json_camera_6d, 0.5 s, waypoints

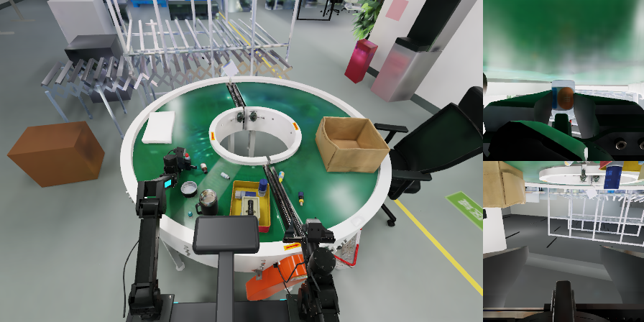R 228 217 756, 2 -67 74, -100 -2 2, 84. L -303 -8 1167, 20 -40 89, -97 -17 14, 20. Camera 870, 3 -69 -72
{"right": {"position": [0.228, 0.217, 0.756], "rotation": [-0.001, 0.743, 0.670, -1.000, -0.017, 0.017], "gripper": 0.084}, "left": {"position": [-0.303, -0.008, 1.167], "rotation": [-0.095, 0.901, 0.423, -0.975, -0.170, 0.145], "gripper": 0.020}}

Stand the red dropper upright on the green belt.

{"right": {"position": [0.228, 0.216, 0.756], "rotation": [-0.002, 0.743, 0.670, -1.000, -0.017, 0.016], "gripper": 0.084}, "left": {"position": [-0.301, -0.014, 1.164], "rotation": [-0.099, 0.889, 0.447, -0.972, -0.182, 0.146], "gripper": 0.009}}
